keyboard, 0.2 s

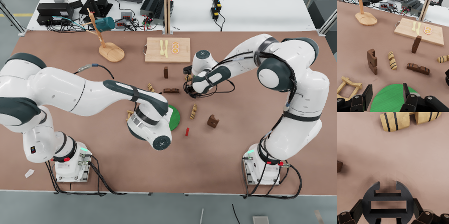R 164 1091 686, 0 100 1, 93 -1 37, 83. L -81 922 486, -14 63 76, 95 -14 29, 54. Camera 1123, -1 90 44, 100 1 0

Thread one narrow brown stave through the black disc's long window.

R> a7 r26 w9 e3 x40 L> d3 f1 w14 k3 q3 l5
